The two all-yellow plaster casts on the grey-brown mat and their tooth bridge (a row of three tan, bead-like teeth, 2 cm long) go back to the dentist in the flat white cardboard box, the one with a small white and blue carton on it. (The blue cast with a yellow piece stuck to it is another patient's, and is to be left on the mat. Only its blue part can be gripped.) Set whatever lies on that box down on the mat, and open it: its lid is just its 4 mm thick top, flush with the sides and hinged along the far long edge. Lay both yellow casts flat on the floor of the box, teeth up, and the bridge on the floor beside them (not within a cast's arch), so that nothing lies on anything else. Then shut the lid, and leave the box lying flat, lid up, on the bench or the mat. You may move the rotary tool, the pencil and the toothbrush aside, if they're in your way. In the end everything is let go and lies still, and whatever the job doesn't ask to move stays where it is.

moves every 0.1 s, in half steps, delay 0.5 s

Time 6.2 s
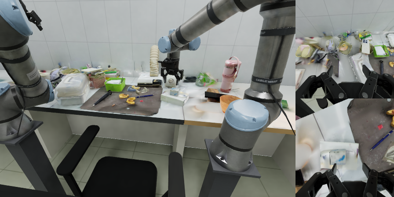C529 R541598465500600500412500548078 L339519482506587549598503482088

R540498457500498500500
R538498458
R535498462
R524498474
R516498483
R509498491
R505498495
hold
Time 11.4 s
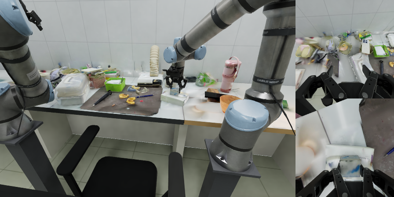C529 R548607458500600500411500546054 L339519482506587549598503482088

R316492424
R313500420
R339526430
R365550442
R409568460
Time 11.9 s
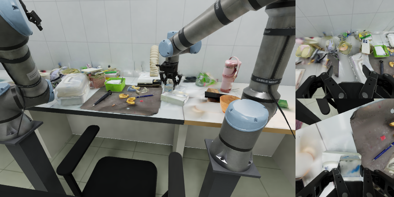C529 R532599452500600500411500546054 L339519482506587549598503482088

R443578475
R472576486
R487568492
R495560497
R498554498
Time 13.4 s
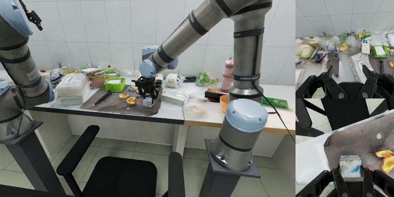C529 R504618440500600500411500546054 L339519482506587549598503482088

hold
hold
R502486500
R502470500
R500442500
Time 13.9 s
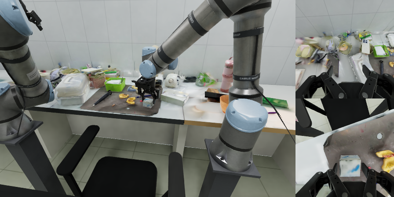C529 R504618440500600500411500546073 L339519482506587549598503482088

R498416500
R518396501500502500477
R539382504498502500477
R586402507498506502477
R629428510496508503490
R650454513494510503489
R660476511494512503500
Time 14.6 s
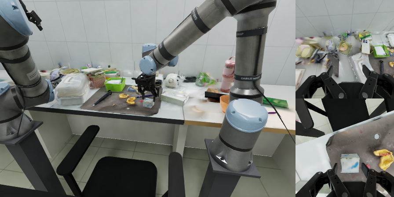C529 R504611440500600500411500546074 L339519482506587549598503482088

R645488509494510503500
R629492508496510503500
R600496504496506503500
R576498504
R549498502
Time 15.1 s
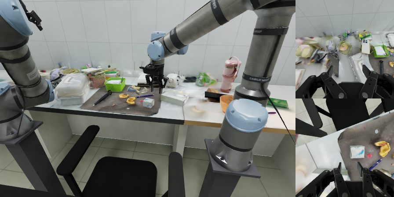C529 R523599442499600498413500550051 L339519482506587549598503482088

R528498500
R516498499
R508500499
hold
hold
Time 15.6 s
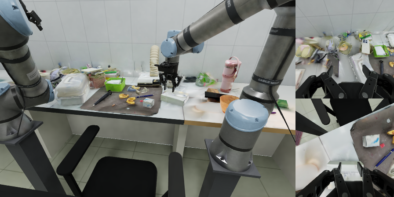C529 R537598443498600496415500553050 L339519482506587549598503482088

hold
hold
hold
R500516500
R500534500
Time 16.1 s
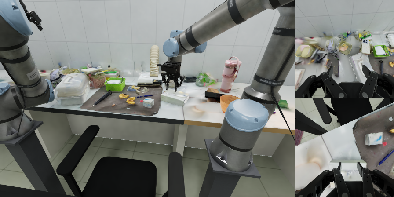C529 R539598443498600496415500553050 L339519482506587549598503482088

R500556500
R500576500
R500582500
R500586500
R500582500
R502578500
R505562503
R505546507
R505528507
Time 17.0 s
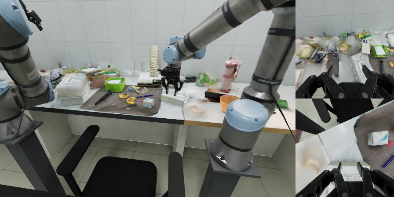C529 R539609443497600496415500553050 L339519482506587549598503482088

R505516505
R503508504
R502504502
hold
hold
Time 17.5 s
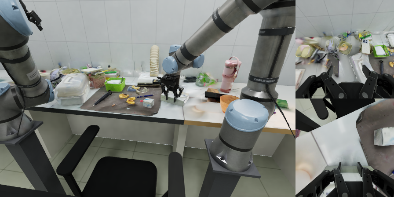C529 R539617444497600496415500553050 L339519482506587549598503482088

hold
R500496502
R501490504
R503482506
R501476506
R501472506
R501470506
R501468506
R503468506
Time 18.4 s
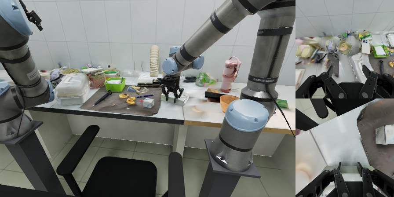C529 R540618444498600496415500553050 L339519482506587549598503482088

R503468506
R503470506
R498478500504500497500
R495486495507500495500
R495492495517500489500
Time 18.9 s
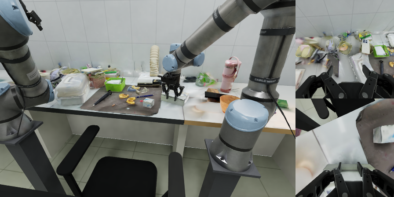C529 R540614445498600496415500553050 L339519482506587549598503482088

R495498495522500486500
R498504498531500481500
R498506500539500478500
R500508502543500475500
R501506504543500475500
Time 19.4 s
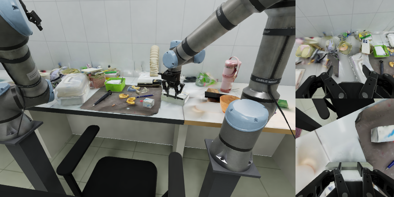C529 R540610445499600498415501553050 L339519482506587549598503482088

R501506504539500478500
R501504504533500481500
R498502502526500486500
R498502502520500489500
R498500500513500492500
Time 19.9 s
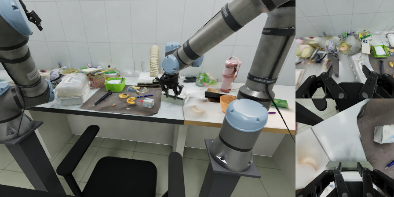C529 R540612445510598515415501553050 L339519482506587549598503482088

R498500500509500494500
hold
hold
hold
hold
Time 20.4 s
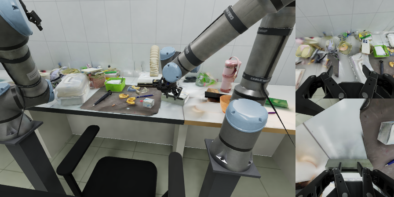C529 R540612445519593530415500553050 L339519482506587549598503482088

hold
hold
hold
hold
R503502506
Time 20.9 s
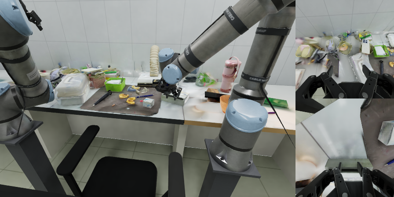C529 R540612445520593532415501553050 L339519482506587549598503482088

R506504509
R508504511
R508504511
R506502509
R506498509
R503494508
R503490508
R504482510
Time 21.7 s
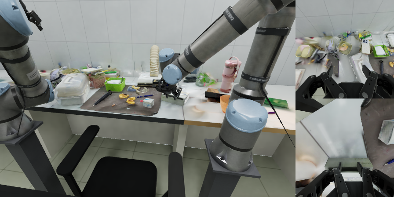C529 R541613446520593532415500553050 L339519482506587549598503482088

R506476509
R506468511
R508464513
R511456517
R514448522
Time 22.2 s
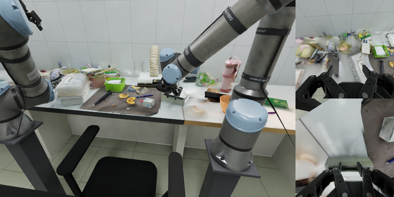C529 R541612447520593532415500553050 L339519482506587549598503482088

R519440529
R522434537
R530428548
R535424555
R543424568
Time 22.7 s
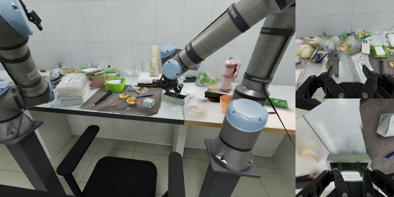C529 R542607449520593532415500553050 L339519482506587549598503482088

R549424577
R552436583
R552448585
R546466572
R538480559
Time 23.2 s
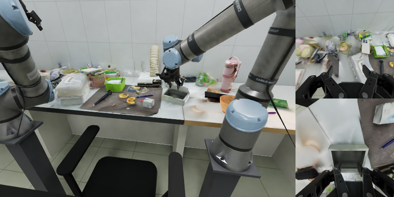C529 R546596456520593532415500553050 L339519482506587549598503482088

R527490540
R514494526
R508498515
R503498508
hold
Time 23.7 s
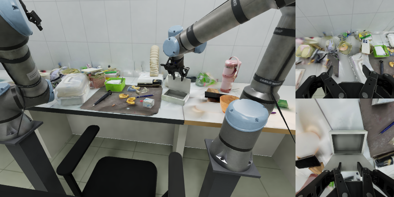C529 R554588468520593532415500553050 L339519482506587549598503482088

hold
hold
hold
R484504499498498502523
R469504495496496503523
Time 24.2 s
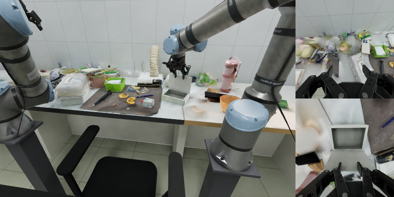C529 R556587470520593532415500553050 L339519482506587549598503482088

R433508488492492503523
R402510481488488504523
R362514473485482504510
R333516468481478505500
R310518465479474507500
R297520461479474507500
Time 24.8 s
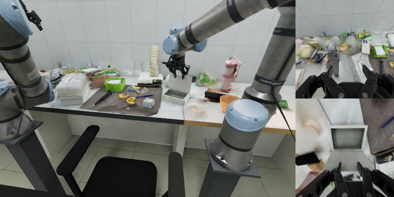C529 R553588470519593531415500552063 L339519482506587549598503482088

R291520460477472508500
R289520459477472508500
R287520459477472508500
R287522457477472508500
R289526459477470508500
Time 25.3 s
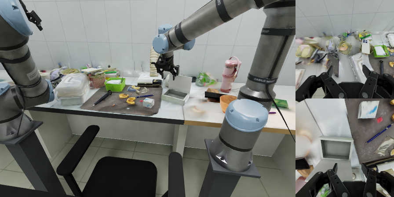C529 R530590466513596524410502543073 L339519482506587549598503482088

R291530458477470508500
R328558464477470508500
R364586471477472508500
R410600480481476505500
R445606486485480504500
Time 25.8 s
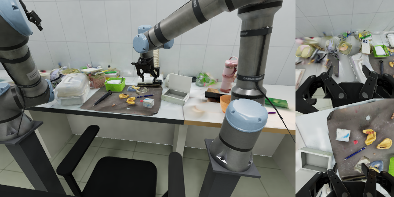C529 R495593460506599513404502527073 L339519482506587549598503482088

R470590493488486504500
R485574494492490503500
R495550497494494503500
R500532498
R502518498
